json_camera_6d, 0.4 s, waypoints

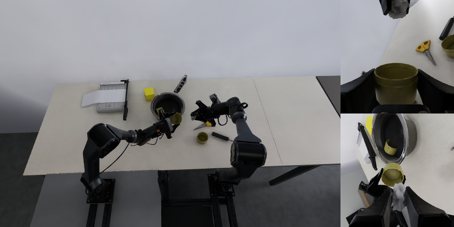R 125 11 958, -71 14 69, 57 69 44, 22. L 29 29 1017, 77 -37 52, 28 93 25, 61. Camera 1031, 0 -53 -85
{"right": {"position": [0.125, 0.011, 0.958], "rotation": [0.413, -0.708, 0.573, 0.569, 0.692, 0.444], "gripper": 0.022}, "left": {"position": [0.029, 0.029, 1.017], "rotation": [0.570, 0.042, -0.820, 0.284, 0.927, 0.245], "gripper": 0.061}}

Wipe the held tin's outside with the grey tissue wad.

{"right": {"position": [0.096, 0.016, 0.964], "rotation": [0.406, -0.614, 0.676, 0.491, 0.771, 0.405], "gripper": 0.000}, "left": {"position": [0.029, 0.029, 1.017], "rotation": [0.570, 0.043, -0.820, 0.285, 0.927, 0.246], "gripper": 0.021}}
